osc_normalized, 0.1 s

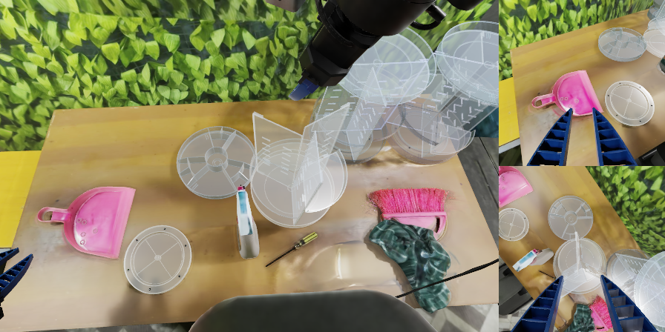R 438 -96 415, 24 25 -94, 82 -57 6, 49. L 242 408 214, 74 -34 -58, -40 -91 1, 27. Camera 128 5 754, 46 -3 -89, -6 -100 0

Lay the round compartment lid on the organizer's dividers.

[0.015, -0.171, 0.005, -0.027, -0.029, -0.066, 0.02, 0.000, 0.000, 0.000, 0.000, 0.000, 0.000, 0.51]
